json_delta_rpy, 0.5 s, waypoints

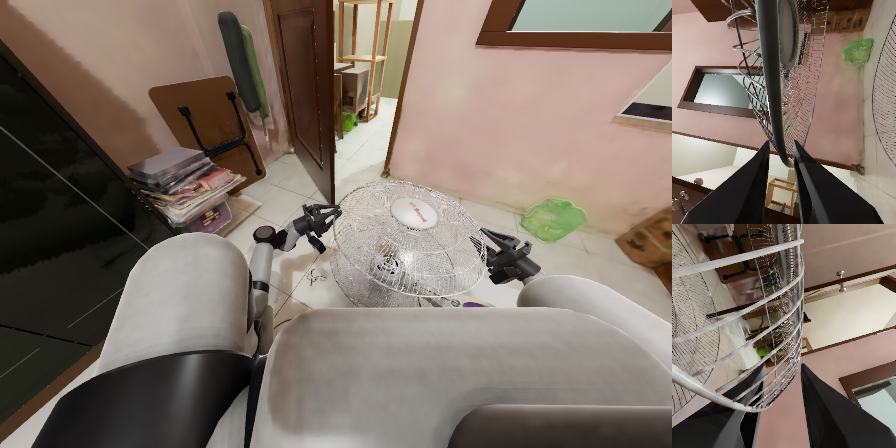R 394 -333 402, 78 61 17, 1 -28 96, 35. L 485 58 413, 28 -91 29, 11 -27 -96, 23. Base. Camera 61 61 800, 69 0 -73, 0 -100 0

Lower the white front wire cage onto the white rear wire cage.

{"right": {"position": {"x": -2.8, "y": 1.5, "z": -2.3}, "rotation": {"roll": 0.3, "pitch": 0.9, "yaw": 0.5}, "grip": 0.19}, "left": {"position": {"x": 5.1, "y": 2.4, "z": -4.9}, "rotation": {"roll": 0.5, "pitch": -1.0, "yaw": 0.9}, "grip": 0.15}, "base": {"forward": 0.0, "left": -0.1, "turn_left": -0.1}}
